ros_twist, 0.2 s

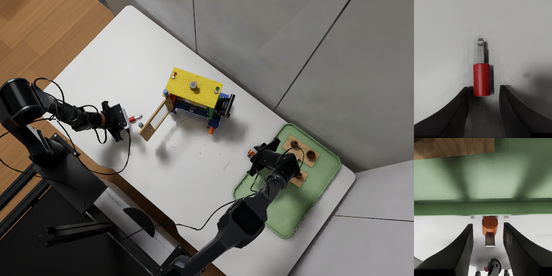R 467 -248 26, 2 47 -88, -100 0 -2, 35. L 248 211 16, 44 -23 -87, -44 -90 1, 35. Camera 204 -239 1191, 16 14 -98, 64 -77 0

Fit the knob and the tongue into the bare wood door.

right_twist: {linear: {x: 0.000, y: 0.000, z: 0.000}, angular: {x: 0.00, y: -0.01, z: 0.01}}
right_gripper: {position: 0.000}
left_twist: {linear: {x: 0.000, y: 0.000, z: 0.000}, angular: {x: -0.02, y: 0.00, z: 0.02}}
left_gripper: {position: 0.000}
